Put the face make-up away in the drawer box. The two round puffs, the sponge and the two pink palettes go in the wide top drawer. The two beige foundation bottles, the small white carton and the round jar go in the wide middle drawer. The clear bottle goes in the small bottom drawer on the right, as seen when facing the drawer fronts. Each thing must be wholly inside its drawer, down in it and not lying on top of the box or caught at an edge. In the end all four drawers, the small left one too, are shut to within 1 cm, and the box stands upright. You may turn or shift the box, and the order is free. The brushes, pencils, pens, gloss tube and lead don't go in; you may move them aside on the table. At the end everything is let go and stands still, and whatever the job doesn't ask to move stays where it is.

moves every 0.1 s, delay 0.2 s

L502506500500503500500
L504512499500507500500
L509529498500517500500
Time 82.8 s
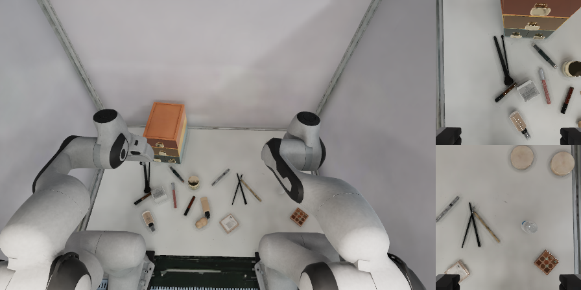C556 R572715377499600503600501498078e571632260 L420716375499600501600501497078e418631259

L514546497500526500500
L520567495499537500500
L523580494498544500500
L525588494498549500500
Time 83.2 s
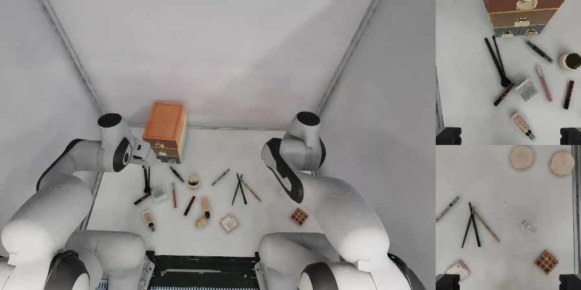C556 R572715377499600503600501498078e571632260 L422722375500600502598501480078e417630262

L525591494498550501500
L523589495498547501500
L520587496497543501500
L515581498497533501500
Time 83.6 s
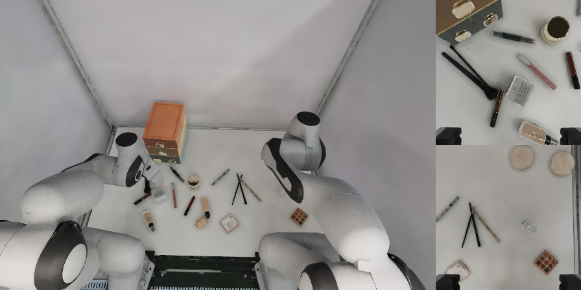C556 R572715377499600503600501498078e571632260 L430745373501600502578501437078e415626278

L509575500498524501500
L504560501498515501500
L501547502498508501500
L500529504499504501500
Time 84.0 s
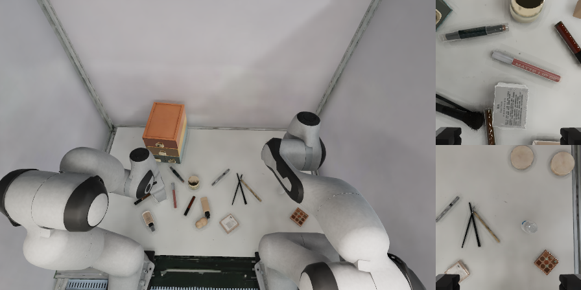C556 R572715377499600503600501498078e571632260 L436766371501600501553501415078e419625303

L500517505
L500509505
L499505504
L499504502
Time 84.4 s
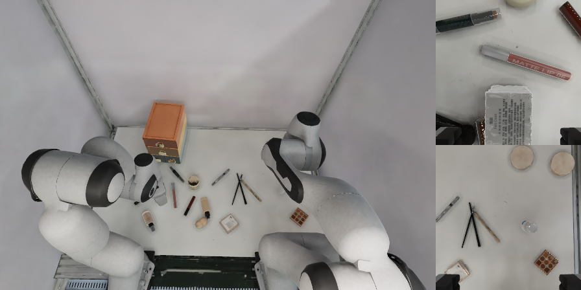C556 R572715377499600503600501498078e571632260 L436775372500600500550500413078e424628316

L499504501
L499504501
L499504500
L500502501
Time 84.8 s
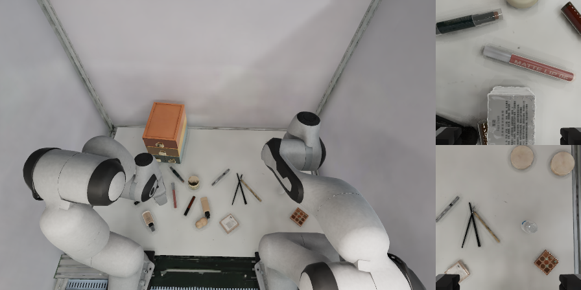C556 R572715377499600503600501498078e571632260 L436775372500600500549500413078e424628317

hold
hold
hold
hold
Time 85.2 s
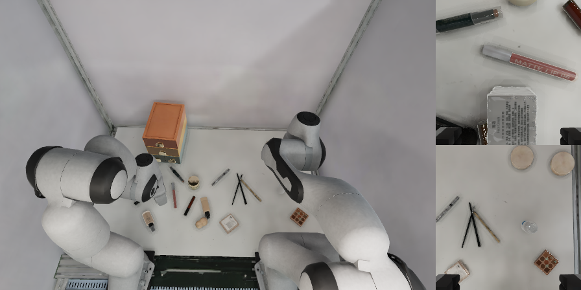C556 R572715377499600503600501498078e571632260 L436776372500600500549500413078e424628318

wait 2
L500506498
L500512497500501500500
L500518497
L501524497
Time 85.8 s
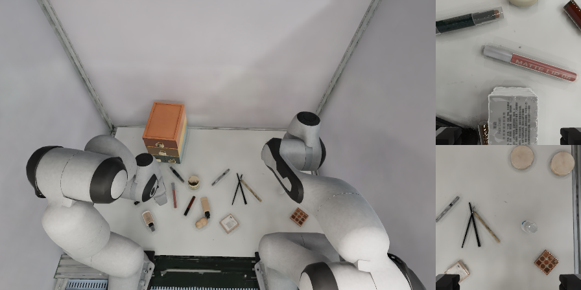C556 R572715377499600503600501498078e571632260 L435776373500600500549500413078e425629319

L502525498
L501524500
L500517502
L500511502
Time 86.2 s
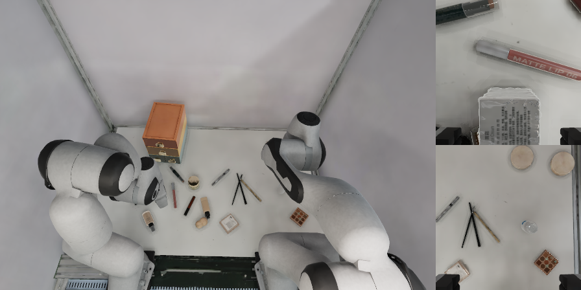C556 R572715377499600503600501498078e571632260 L436782371499600501548501412078e427632325

L500506502
L501502502
L501501502
hold
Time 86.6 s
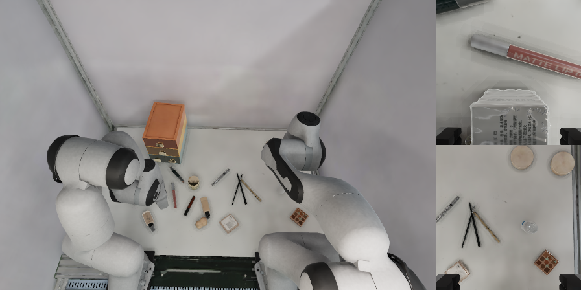C556 R572715377499600503600501498078e571632260 L435785371499600500548501412078e428634330

hold
hold
hold
hold
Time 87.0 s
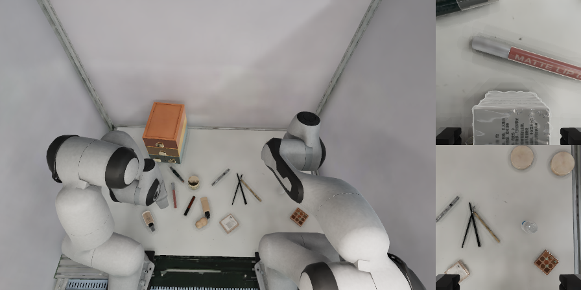C556 R572715377499600503600501498078e571632260 L436785372500600500548500412078e428634330

hold
hold
L500499500500500500495
L500499500500500500495
L500499500500500500495
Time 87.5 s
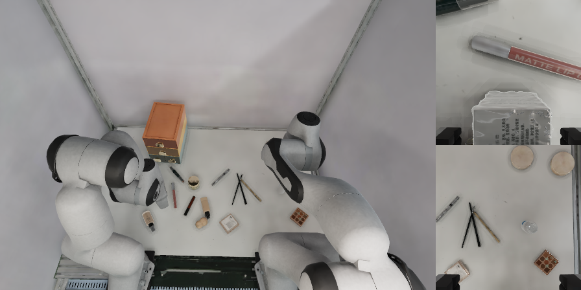C556 R572715377499600503600501498078e571632260 L436785372500600500548500412075e428634330

L500499500500500500495
L500499499500500500495
L500499499500500500495
L500499499500500500495
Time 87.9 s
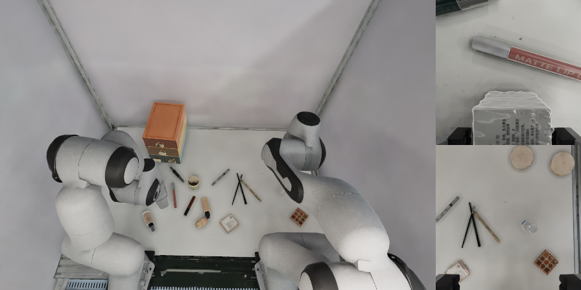C556 R572715377499600503600501498078e571632260 L436785372500600500548500412063e428634330

L500499499500500500495
R494502501501496500500 L500499499500500500495
R488503503501492499500 L500499499500500500495
R471508507503481498500 L500499499500500500495
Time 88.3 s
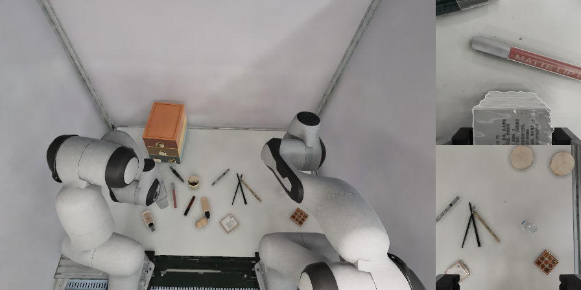C556 R572715377499600503600501499078e571631260 L436785372500600500548500412052e428634330

R455513510505472496500 L500499499500500500495
R437520513507461495495 L500493499500500500495
R425526515507453493495 L500486499500500500495
R419529516507448492500 L497468498499497500495
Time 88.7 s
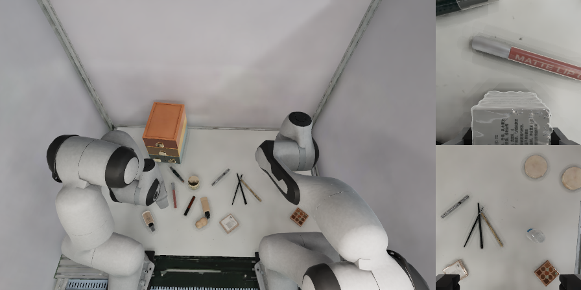C556 R561715380500600509598498522073e573631262 L436785372500600500548500412043e427633329

R417531518507445490500 L493451496498494500495
R417531520507444488495 L480431490496483501509
R417531522507445487495 L470418484494472501500
R416529524507445485495 L460411478496464501500
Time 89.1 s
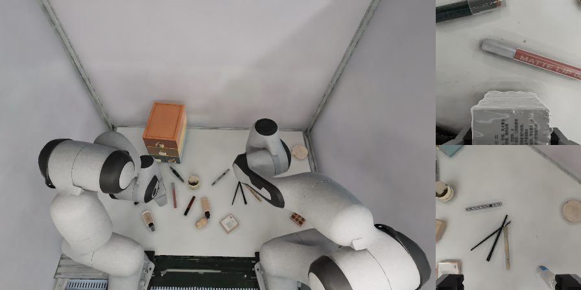C556 R536722384502598520572485568069e574627272 L433777373499600498553499415042e424630318

R414529526506445484500 L454409474498459501500
R413529527505446483495 L451411471502457501500
R411530528505447482495 L450414470506456501500
R411531529505447480500 L451417470507455502500
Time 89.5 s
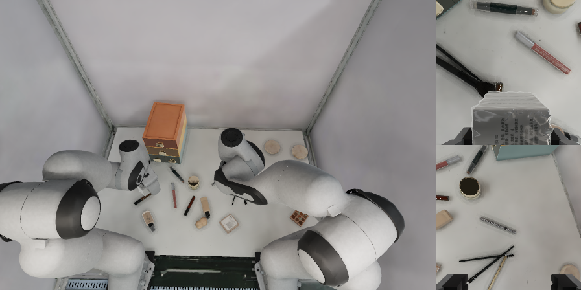C556 R514728388503595530528471591062e569625286 L423756371500600493577495437043e416625291

R410531529505448479500 L451419470507455503500
R409532530505448478500 L452421470504455503500
R408532530505449476500 L452421473502455503500
R409532530505451474500 L452420476501455503500
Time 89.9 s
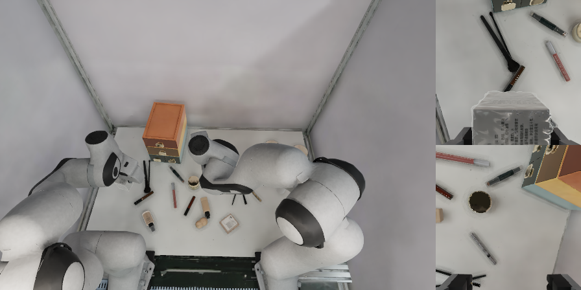C556 R486735394504591541463463585058e557627307 L406729364502600499598497482043e418633256

R408531530505452472500 L452420478500455503500
R408531530505453471500 L456428480498459502500
R409531531506454470500 L461436482498463501500
R419531530506460473500 L472453487497472501500
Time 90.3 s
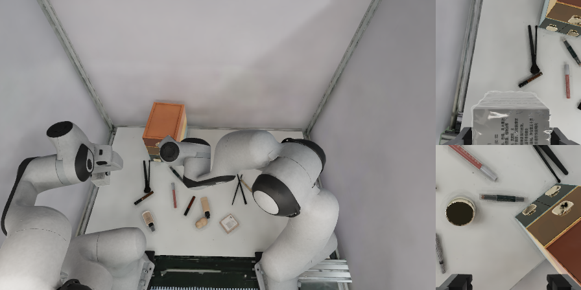C556 R461742400504587549418475552058e544636325 L391707358501600503597498526043e427641244

R429531530505465476500 L480466490497479501500
R450528527504476483500 L490480493496487500500
R468524525503485489500 L495489495496492500500
R483516519502492493500 L498494496496495500500
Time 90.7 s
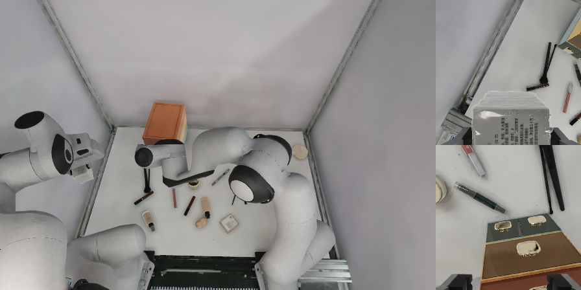C556 R440749405504583555401494516058e533647335 L384695356500600504588498547043e432642244

R491509514502496495500 L499496497496496500500
R494504509502498496500 L499496497496496500500
R495501506502498497500 L499496497496497500500
R496501504502499497500 L498496497497498501500
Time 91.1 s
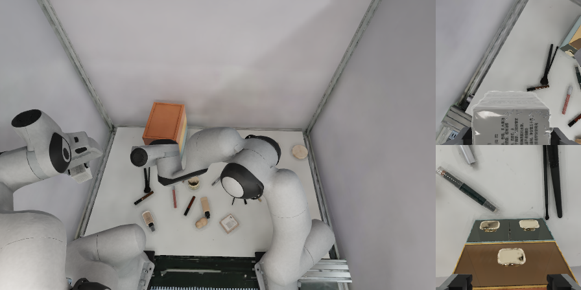C556 R436753409504583556401498510058e529653339 L384694355501600503587498549043e432642244

R497502504502499497500 L498497498
R497502503 L498499499
R498503502 L498500499
R499502502
